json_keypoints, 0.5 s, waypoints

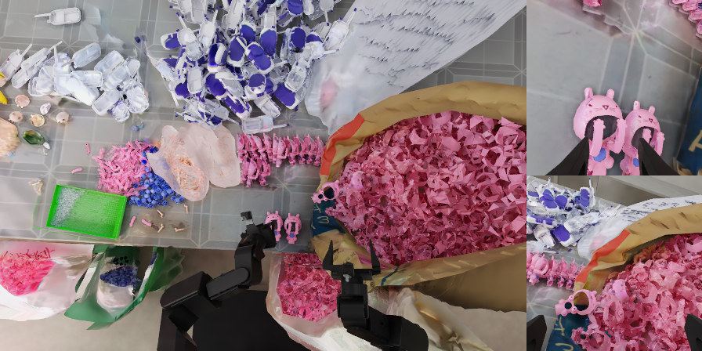R 429 -228 339, 96 -1 -28, 8 -96 28, 99. L 471 -3 88, 54 -31 -78, 20 -85 48, 35. Camera 449 9 1509, 13 1 -99, 5 -100 0
{"right": {"points": [313.9, -226.9, 373.3, 424.5, -170.6, 322.7, 433.6, -284.6, 355.9]}, "left": {"points": [405.6, 35.0, 181.1, 476.4, -26.1, 101.0, 465.4, 20.7, 74.4]}}

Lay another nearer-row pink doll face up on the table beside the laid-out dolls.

{"right": {"points": [313.9, -226.9, 373.3, 424.5, -170.7, 322.8, 433.6, -284.5, 355.8]}, "left": {"points": [483.7, -34.8, 166.3, 564.7, -40.1, 73.9, 553.7, 12.9, 77.1]}}
